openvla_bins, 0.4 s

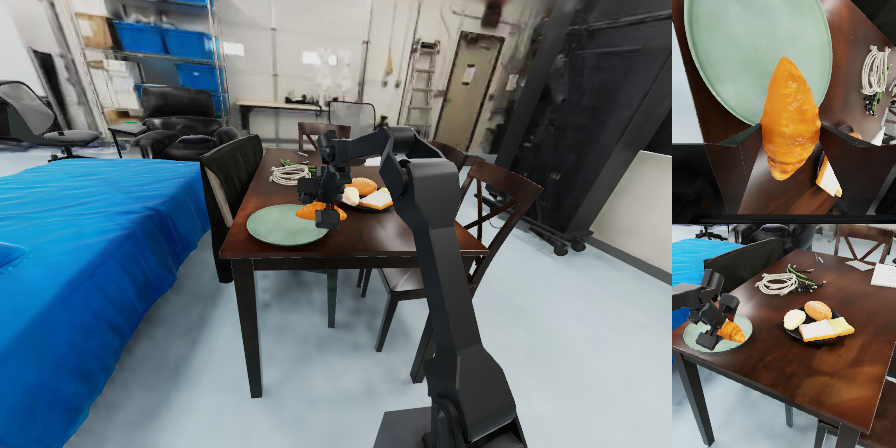R -41 -42 749, -26 45 85, -3 -89 46, 59. Camera 417, 8 -87 -48

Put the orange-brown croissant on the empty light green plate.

78 133 133 130 111 119 165
